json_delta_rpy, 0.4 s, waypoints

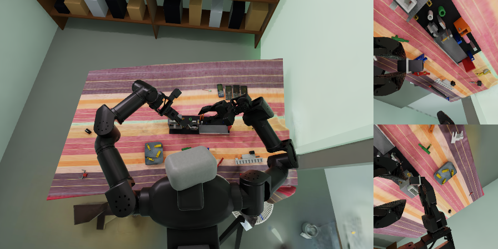R 401 -87 336, 0 76 -65, 62 51 59, 38. L 375 2 243, -39 -60 -70, -53 -47 70, 23. Camera 66 0 1286, 30 0 -96, -5 -100 -2

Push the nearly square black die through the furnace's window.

{"right": {"position": {"x": -0.2, "y": 0.5, "z": 0.4}, "rotation": {"roll": 0.0, "pitch": -0.1, "yaw": 0.1}, "grip": 0.40}, "left": {"position": {"x": 3.0, "y": 1.0, "z": 16.9}, "rotation": {"roll": -0.7, "pitch": 3.3, "yaw": 0.0}, "grip": 0.00}}
